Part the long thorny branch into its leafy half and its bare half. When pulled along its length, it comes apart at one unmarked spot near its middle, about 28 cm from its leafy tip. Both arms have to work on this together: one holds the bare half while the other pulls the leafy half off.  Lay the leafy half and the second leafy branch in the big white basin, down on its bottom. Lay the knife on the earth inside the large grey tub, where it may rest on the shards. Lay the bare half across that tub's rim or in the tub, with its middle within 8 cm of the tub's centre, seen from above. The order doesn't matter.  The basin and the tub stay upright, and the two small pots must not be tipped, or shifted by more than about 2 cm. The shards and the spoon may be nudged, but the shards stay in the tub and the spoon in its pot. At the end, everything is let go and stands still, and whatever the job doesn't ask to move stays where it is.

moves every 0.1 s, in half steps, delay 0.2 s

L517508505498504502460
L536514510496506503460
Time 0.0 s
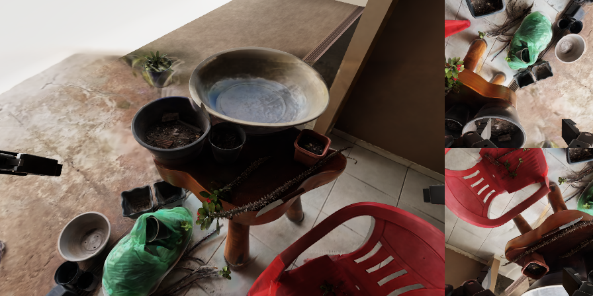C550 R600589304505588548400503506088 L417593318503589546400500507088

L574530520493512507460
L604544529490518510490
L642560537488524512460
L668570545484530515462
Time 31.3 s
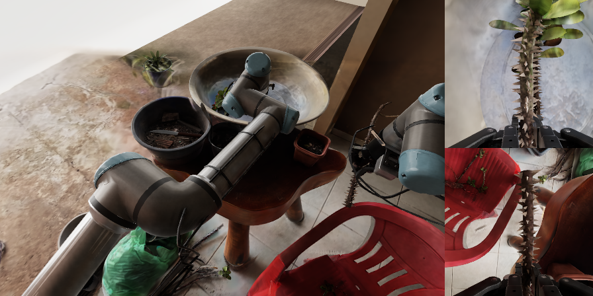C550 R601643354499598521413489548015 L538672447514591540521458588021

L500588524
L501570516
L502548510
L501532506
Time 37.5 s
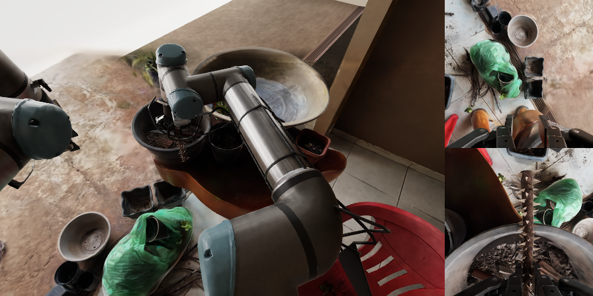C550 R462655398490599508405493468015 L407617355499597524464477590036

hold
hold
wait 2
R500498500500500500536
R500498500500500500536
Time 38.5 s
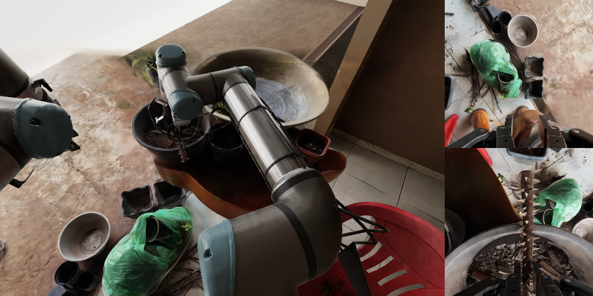C550 R462656398490599508405493468036 L407617355499597524464477590036

R516424489
R528390483
R557374464504502499500
R585370451506506499500
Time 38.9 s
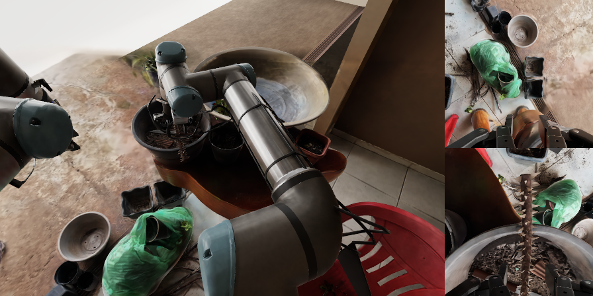C550 R463651397490599507405493468051 L407617355499597524464477590036

R614388432508508499500
R635408420510510496500
R655424407511510496500
R669436396513512496500
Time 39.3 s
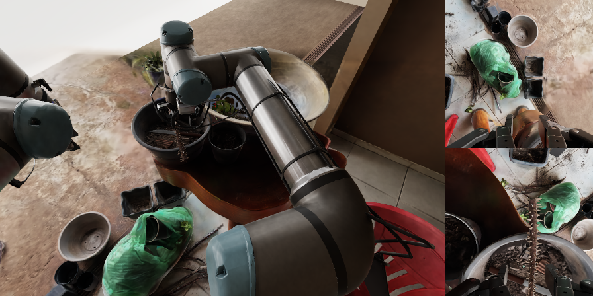C550 R473636391491599510405494470051 L407617355499597524464477590036

R682444388513512496500
R691450383514512498500
R695452380514514498500
R698454377514514498500
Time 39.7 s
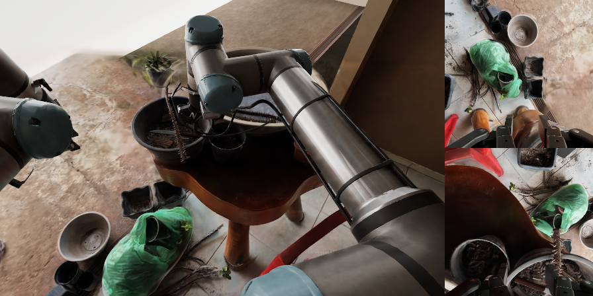C550 R493628379493599515403497474051 L407617355499597524464477590036

R698456377516514497500
R700458377516514497500
R695460380516514497500
R689460383514514498500
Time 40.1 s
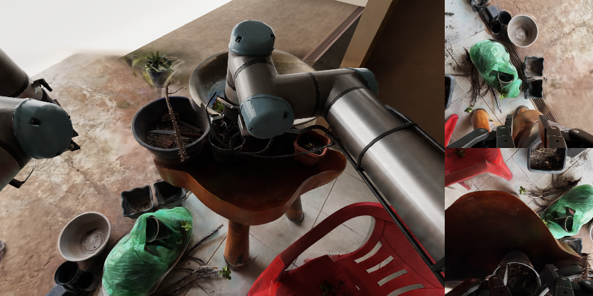C550 R517623364495598521402499480051 L407617355499597524464477590036

R674464391514512498500
R658466400512510498500
R636472414510510498500
R615476426510508498500
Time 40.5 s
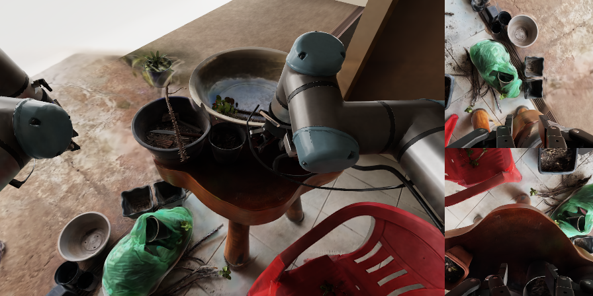C550 R539618351497596527401501485051 L407617355499597524464477590036

R592480442508506499500
R572484455506504499500
R548490470
R529494481
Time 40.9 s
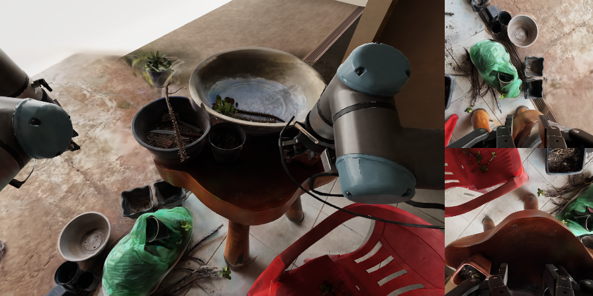C550 R552615343499595530401502488051 L407617355499597524464477590036

R516496489
R509498494
R506500497
hold
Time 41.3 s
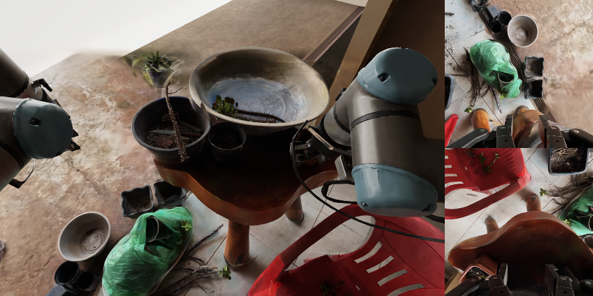C550 R555615341499595531401502489051 L407617355499597524464477590036

hold
hold
hold
hold
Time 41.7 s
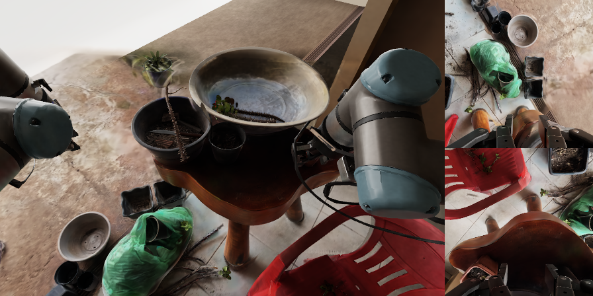C550 R556615340499595531401502489051 L407617355499597524464477590036

hold
hold
hold
hold
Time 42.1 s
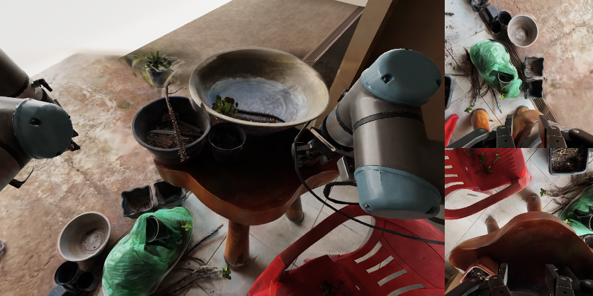C550 R556615340499595531401503489051 L407617355499597524464477590036

hold
hold
hold
hold
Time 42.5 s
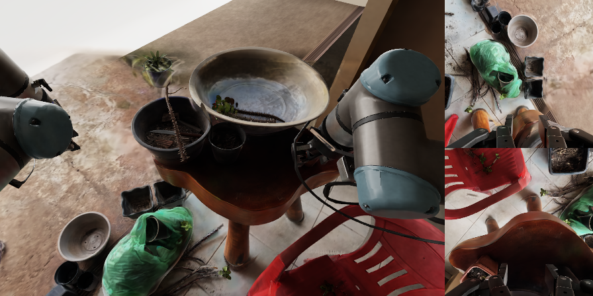C550 R556615340499595531401502489051 L407617355499597524464477590036

hold
hold
hold
hold
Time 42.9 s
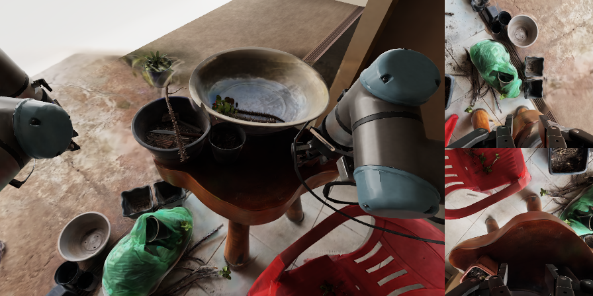C550 R556615340499595531401502489051 L407617355499597524464477590036

done
